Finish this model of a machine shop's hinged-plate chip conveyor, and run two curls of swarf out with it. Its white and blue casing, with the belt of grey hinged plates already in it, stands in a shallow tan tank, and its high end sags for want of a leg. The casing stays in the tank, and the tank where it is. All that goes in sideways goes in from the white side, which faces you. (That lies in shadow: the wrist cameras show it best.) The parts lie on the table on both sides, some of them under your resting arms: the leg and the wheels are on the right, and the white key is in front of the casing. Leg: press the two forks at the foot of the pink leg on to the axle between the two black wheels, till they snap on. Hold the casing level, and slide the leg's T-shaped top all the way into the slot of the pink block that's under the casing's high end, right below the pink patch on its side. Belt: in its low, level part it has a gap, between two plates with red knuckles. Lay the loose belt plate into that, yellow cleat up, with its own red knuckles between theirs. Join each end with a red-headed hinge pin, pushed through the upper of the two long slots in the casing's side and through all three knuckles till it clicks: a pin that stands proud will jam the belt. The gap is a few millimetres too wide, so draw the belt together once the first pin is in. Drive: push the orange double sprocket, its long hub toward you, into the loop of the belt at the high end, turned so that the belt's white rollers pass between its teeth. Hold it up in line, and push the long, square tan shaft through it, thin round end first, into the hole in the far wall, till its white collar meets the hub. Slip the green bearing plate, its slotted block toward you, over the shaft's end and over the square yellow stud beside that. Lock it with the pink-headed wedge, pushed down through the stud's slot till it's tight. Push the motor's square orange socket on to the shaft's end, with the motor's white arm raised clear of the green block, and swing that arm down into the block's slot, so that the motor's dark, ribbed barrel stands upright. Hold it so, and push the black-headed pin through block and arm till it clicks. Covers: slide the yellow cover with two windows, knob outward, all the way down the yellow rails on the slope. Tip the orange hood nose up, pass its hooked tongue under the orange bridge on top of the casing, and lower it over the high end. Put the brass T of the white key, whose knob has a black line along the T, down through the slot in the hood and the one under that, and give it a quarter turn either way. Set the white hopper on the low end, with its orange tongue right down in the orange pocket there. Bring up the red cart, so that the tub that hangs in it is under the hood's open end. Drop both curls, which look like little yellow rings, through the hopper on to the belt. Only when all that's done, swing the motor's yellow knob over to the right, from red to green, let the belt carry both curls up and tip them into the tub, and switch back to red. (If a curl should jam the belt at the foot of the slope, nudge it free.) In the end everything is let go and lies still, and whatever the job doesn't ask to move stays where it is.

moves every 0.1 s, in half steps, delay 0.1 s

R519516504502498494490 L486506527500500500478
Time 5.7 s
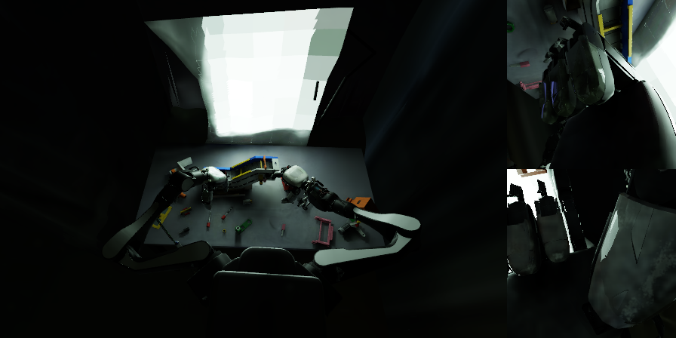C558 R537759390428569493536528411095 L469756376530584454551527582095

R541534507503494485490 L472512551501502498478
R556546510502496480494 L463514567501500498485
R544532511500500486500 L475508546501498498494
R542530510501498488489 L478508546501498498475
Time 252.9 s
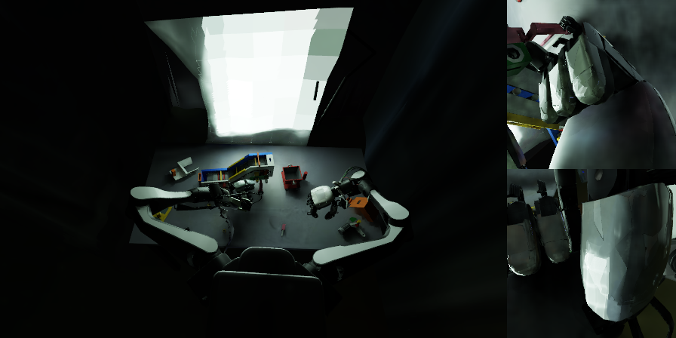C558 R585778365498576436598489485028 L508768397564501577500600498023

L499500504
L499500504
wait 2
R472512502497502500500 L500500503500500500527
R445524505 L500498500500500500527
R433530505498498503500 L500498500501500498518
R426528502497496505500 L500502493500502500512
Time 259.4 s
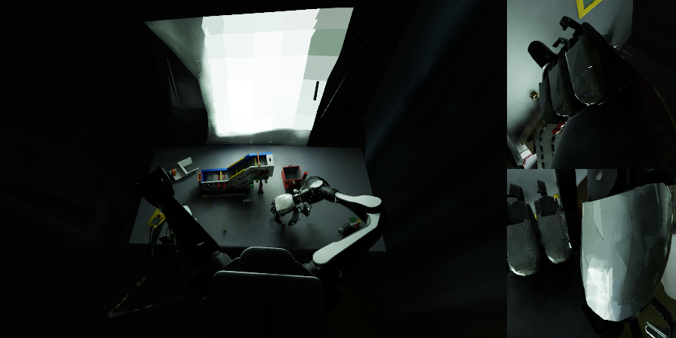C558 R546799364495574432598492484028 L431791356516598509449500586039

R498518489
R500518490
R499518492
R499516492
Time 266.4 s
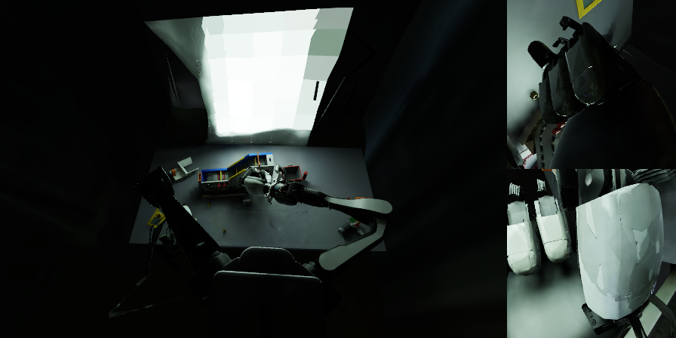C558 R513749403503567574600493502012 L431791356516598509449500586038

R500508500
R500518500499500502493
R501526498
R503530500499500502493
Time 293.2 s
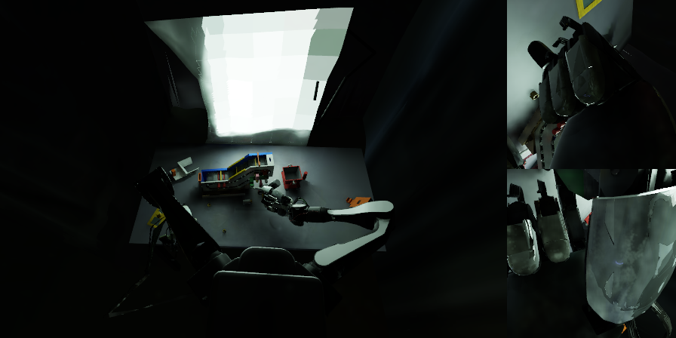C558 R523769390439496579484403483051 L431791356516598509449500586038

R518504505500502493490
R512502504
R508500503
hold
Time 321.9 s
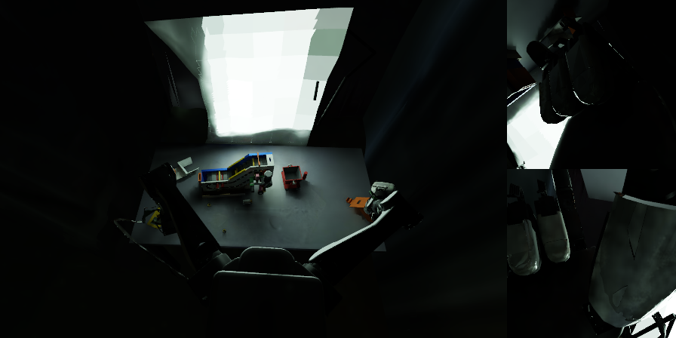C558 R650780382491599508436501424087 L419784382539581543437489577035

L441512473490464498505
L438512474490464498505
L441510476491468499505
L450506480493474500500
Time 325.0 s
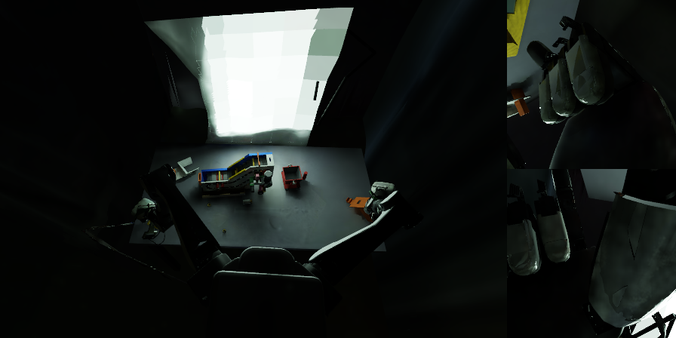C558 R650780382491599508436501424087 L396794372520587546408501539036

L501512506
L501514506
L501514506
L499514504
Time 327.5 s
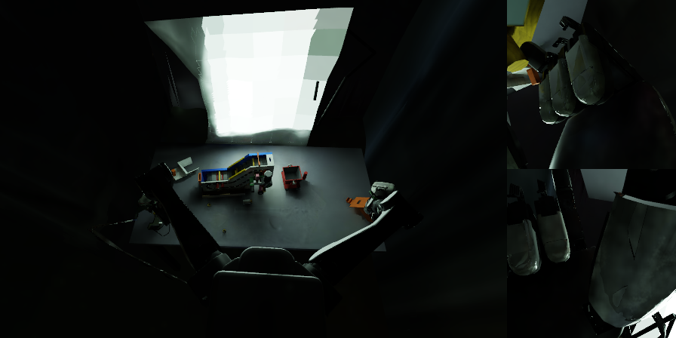C558 R650780382491599508436501424087 L408783382532581549413505549017

L544480521507510490490
L544478521506512492490
L552474527508516489490
L563468532512518486490
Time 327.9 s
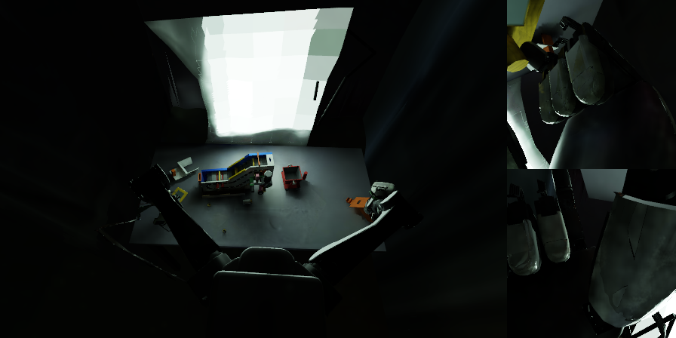C558 R650780382491599508436501424087 L419779387543576549419508558017

L542478520507512493490
L545478519507512490490
L554476523508514489490
L564470530509518487490
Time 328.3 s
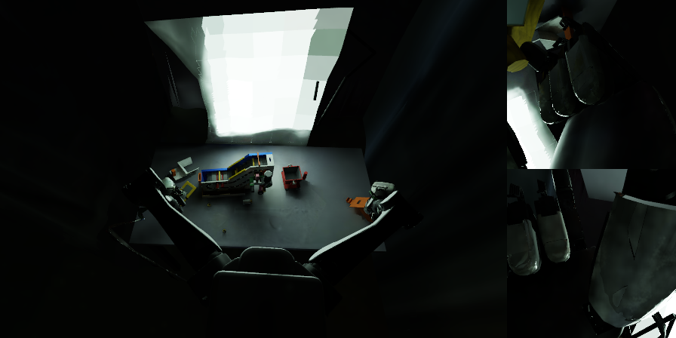C558 R650780382491599508436501424087 L428774392553570549426510566017

L545478519507512490490
L543476518508512489490
L554474521509516487490
L564468527512520486490
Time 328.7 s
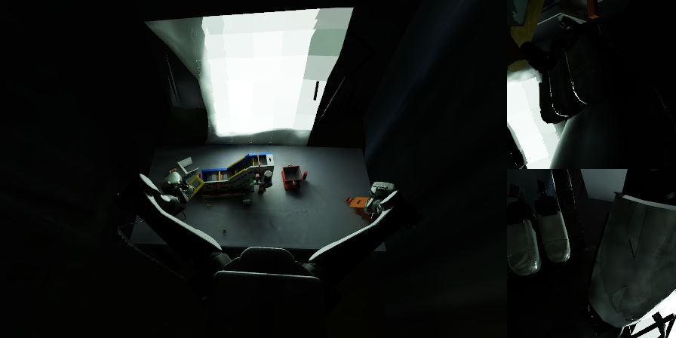C558 R650780382491599508436501424087 L438769397563563546434511574017

L543478518509512491490
L545478516507512490490
L557472520509516487490
L565466526513520485490
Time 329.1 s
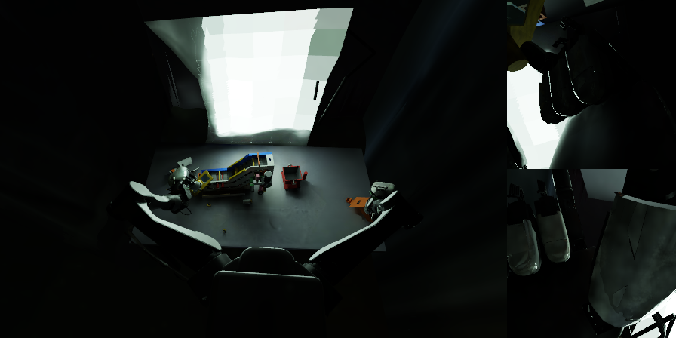C558 R650780382491599508436501424087 L448764401572555543443511581017

L543478515509514491490
L543478515507512490490
L554472521509516487490
L564466523512518486490
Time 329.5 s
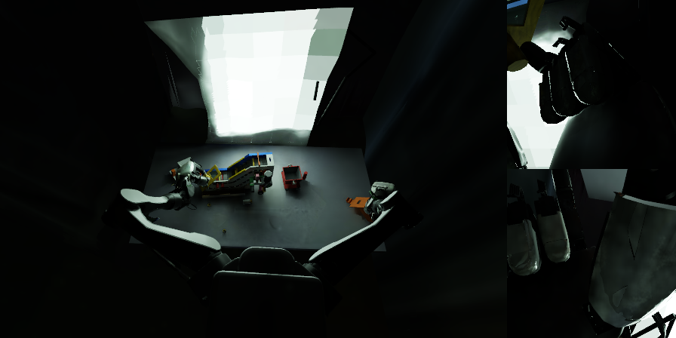C558 R650780382491599508436501424087 L458758405580547538453509588017

L543478515509512491490
L546476515507514490490
L554472521508516489490
L566464524512518486490
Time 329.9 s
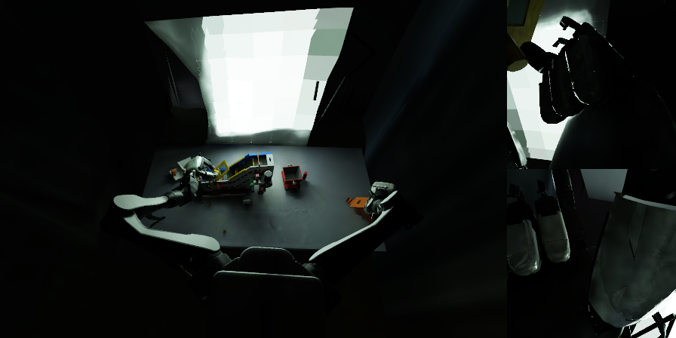C558 R650780382491599508436501424087 L468753409586538533462506592017

L546478515507514490490
L547478513507514490490
L555472519510516490490
L563464525511518488490
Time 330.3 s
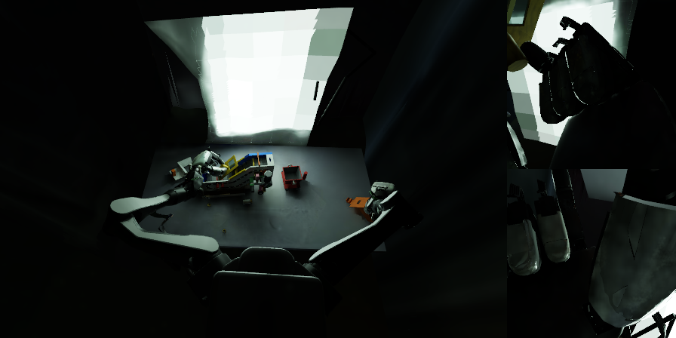C558 R650780382491599508436501424088 L478747412592530526472502596017

L547478513506514492490
L548480512506514492490
L559476517509516491490
L563470522510516490490
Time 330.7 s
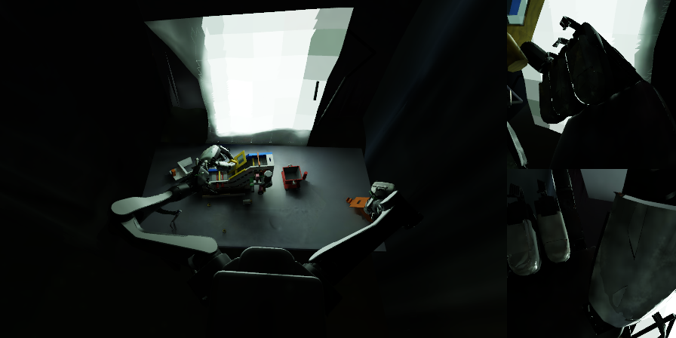C558 R650780382491599508436501424088 L488742416595524518482498598017

L551480514506514492490
L544490511503510495490
L541494511503508495490
L536494511503508495490
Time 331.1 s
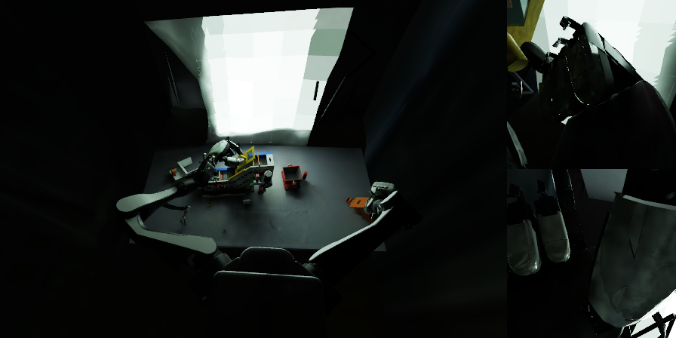C558 R650780382491599508436501424088 L497740418597520511490495599017

L531496507502508497490
L526496508502506497490
L520496507
L518498503501504498490
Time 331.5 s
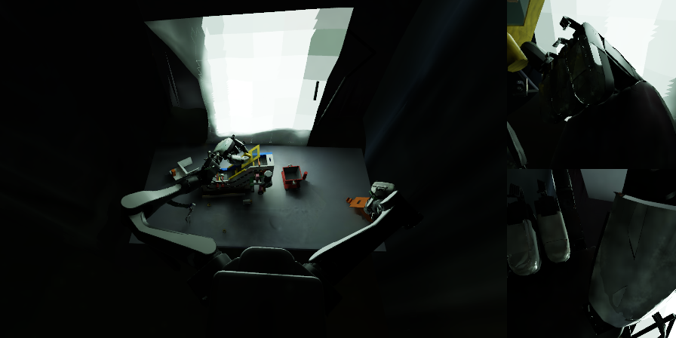C558 R650780382491599508436501424088 L502739420598518507494494600017

L515496503
L512498504501504498490
L515496503
L512498504503504500490
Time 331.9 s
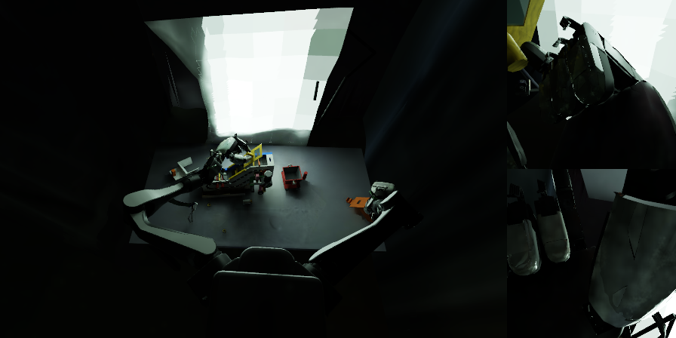C558 R650780382491599508436501424088 L504739420598518505496493600017

L512498501
L506500502
hold
hold
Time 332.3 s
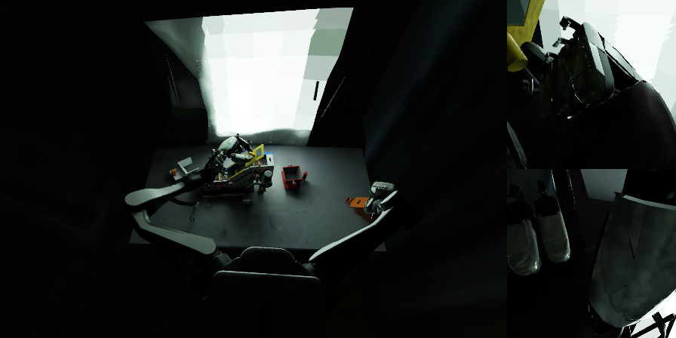C558 R650780382491599508436501424088 L506739421598517504497492600017

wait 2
L503506500502498501490
L504514501
L506520499503496502490
L507522497504496505490
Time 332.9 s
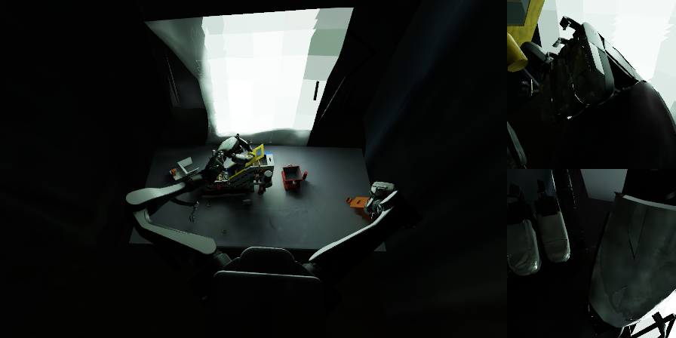C558 R650780382491599508436501424088 L506741421598518506496491599017

L504516498
L502514497502500501490
L497512498500500503490
L494510498
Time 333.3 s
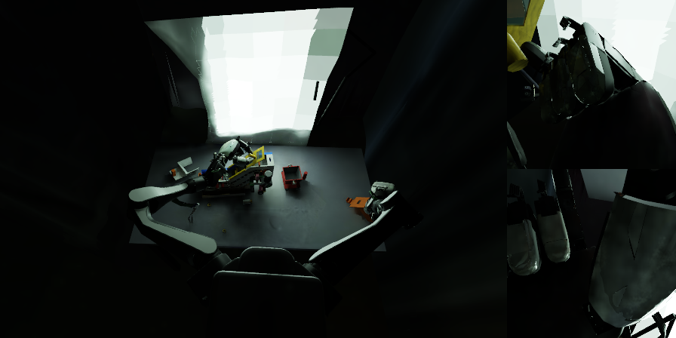C558 R650780382491599508436501424088 L506743421598520508495489599017

L496508495
L497506493
L500504493
L501502491
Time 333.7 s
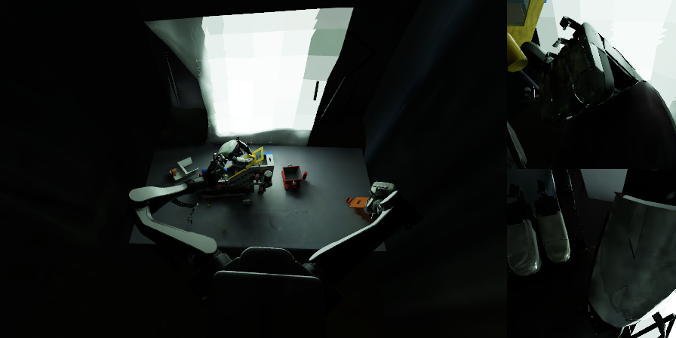C558 R650780382491599508436501424088 L505744421597521508494489599017

L500506493497498500490
L497508498496496502490
L498506499
L498506499496498499490
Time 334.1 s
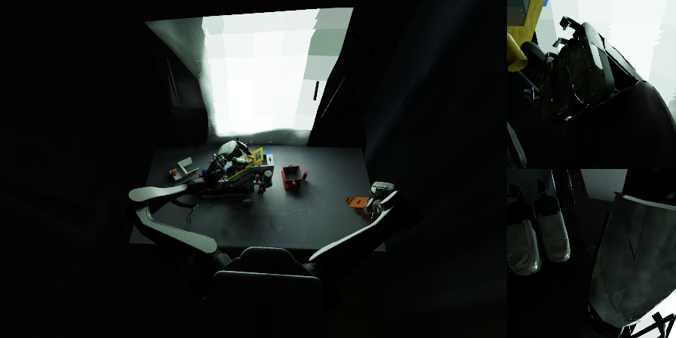C558 R650780382491599508436501424088 L505745421597522510492490599017

L496508499494496501490
L496508499
L498506499
L498506499
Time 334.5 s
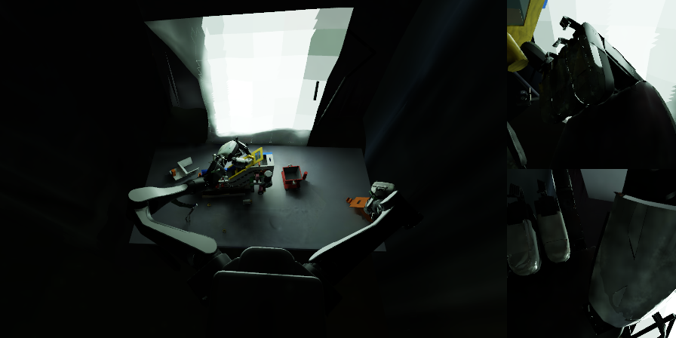C558 R650780382491599508436501424088 L504745421597521511491491599017

L497506498
L498506496
L500506497
L500506497
L500506497
L498506499
L500506497
L500504497
L498504499
L498504499
L501504498
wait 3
L493508503496498502490
L489512505493494503490
L489510505493494500490
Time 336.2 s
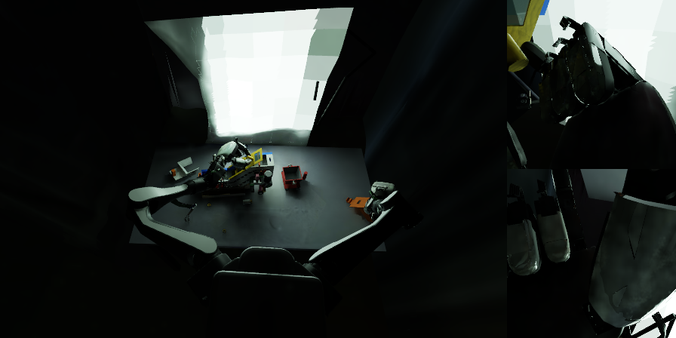C558 R650780382491599508436501424088 L503747421597523512489494599017

L489510505496496499490
L491510503
L491510503499498502490
L492504501
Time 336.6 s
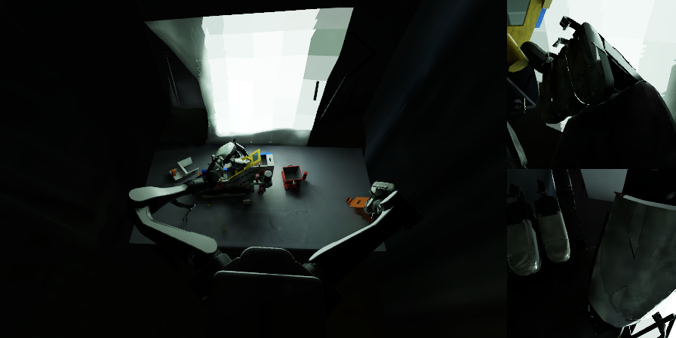C558 R650780382491599508436501424088 L501750421596525513487496599017

L496500502500498500490
L495496504
L497494505
L499494504
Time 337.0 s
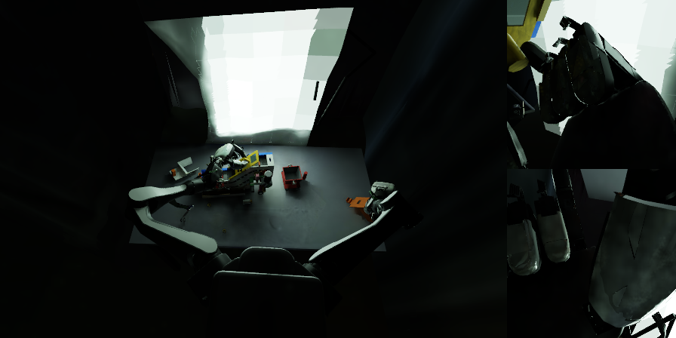C558 R650780382491599508436501424088 L499752421595527514486498599017

L502490504
L505488503
L505488503
L505488503
L504488505
L504490505
L505490503
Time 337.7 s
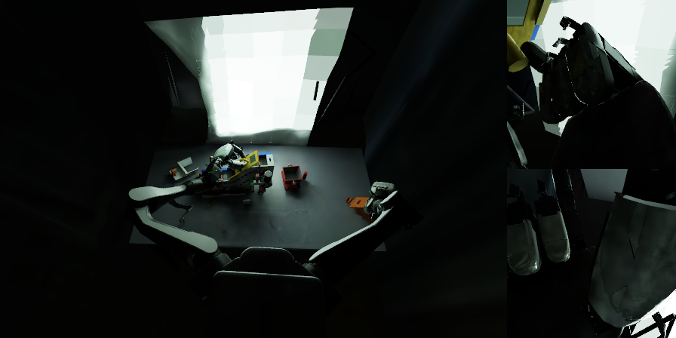C558 R650780382491599508436501424088 L499752421595527514486497599017

L503492502
L503494502
L503494502
L502494501
hold
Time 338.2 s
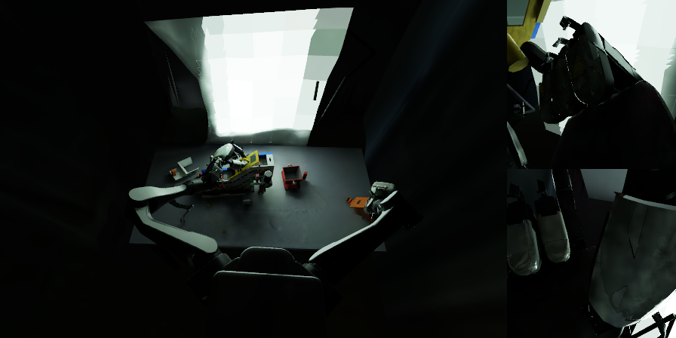C558 R650780382491599508436501424088 L499752421596526514486497599017

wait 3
L484514501
L471528499
L461544497
L456552496498500510490
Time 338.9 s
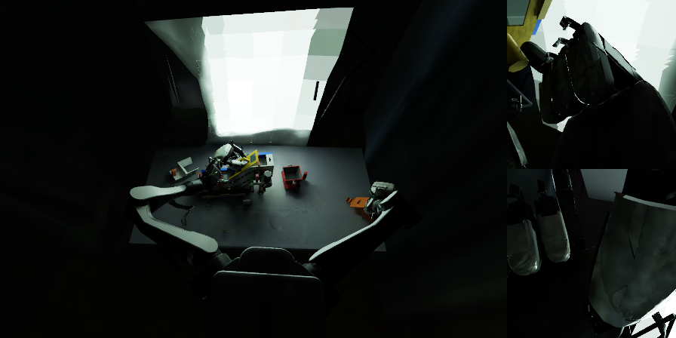C558 R650780382491599508436501424088 L499751421597518514487496599017

L456552496494500515490
L450558495492498519490
L445564495491498520490
L442570496491498523490
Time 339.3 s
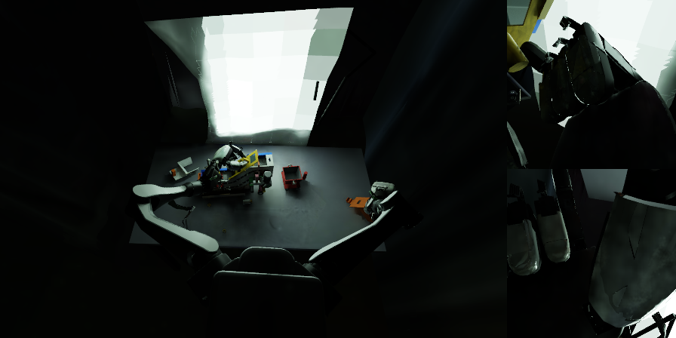C558 R650780382491599508436501424088 L499751421598513513488494599017

L440570495490498525490
L437572495489496526490
L437574495488496528490
L436576497486496527490
